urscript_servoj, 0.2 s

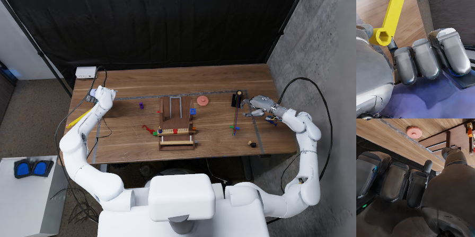R joints -67 -64 23 -82 0 50 39, 491 -369 273, 15 39 -91, -95 -21 -25, 25, tips -60 -149 236, -57 -180 235, -27 -148 136, -6 -149 133, 15 -156 127. L joints -14 54 84 -78 46 26 -64, 620 491 131, -43 46 -78, 81 58 -11, 23, tips -53 156 228, -53 189 229, -23 156 128, -5 159 123, 14 165 116. Camera -113 17 1304, 48 -2 -87, -4 -100 0
servoj([-1.1759, -1.1232, 0.3965, -1.4359, -0.0067, 0.8809, 0.6741]) # right
rq_move(187) # right
set_thumb([-0.060, -0.149, 0.236]) # right
set_index([-0.057, -0.180, 0.235]) # right
set_middle([-0.027, -0.148, 0.136]) # right
set_ring([-0.006, -0.149, 0.133]) # right
set_little([0.015, -0.156, 0.127]) # right
servoj([-0.2358, 0.9399, 1.4615, -1.3588, 0.8066, 0.4608, -1.1255]) # left
rq_move(192) # left
set_thumb([-0.053, 0.156, 0.228]) # left
set_index([-0.053, 0.189, 0.229]) # left
set_middle([-0.023, 0.156, 0.128]) # left
set_ring([-0.005, 0.159, 0.123]) # left
set_little([0.014, 0.165, 0.116]) # left

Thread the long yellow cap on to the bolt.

rq_move(184) # right
set_thumb([-0.060, -0.149, 0.235]) # right
set_middle([-0.027, -0.148, 0.137]) # right
servoj([-0.2692, 0.9698, 1.4437, -1.4184, 0.7853, 0.3732, -1.1041]) # left
rq_move(255) # left
set_ring([-0.004, 0.159, 0.124]) # left
